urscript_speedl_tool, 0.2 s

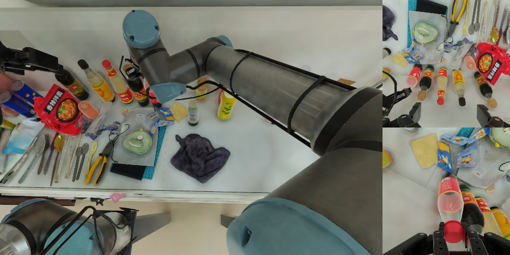R -179 514 465, -23 88 41, -87 0 -49, 30. L -354 312 294, 0 88 47, -100 0 1, 88. Camera 732, -2 91 42, 100 2 0

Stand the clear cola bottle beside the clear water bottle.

speedl(in_tool([-0.051, -0.021, -0.125, 0.02, 0.00, 0.03]), a=5) # right
rq_move(255) # right
speedl(in_tool([0.000, 0.000, 0.000, 0.00, 0.00, 0.00]), a=5) # left
rq_move(0) # left
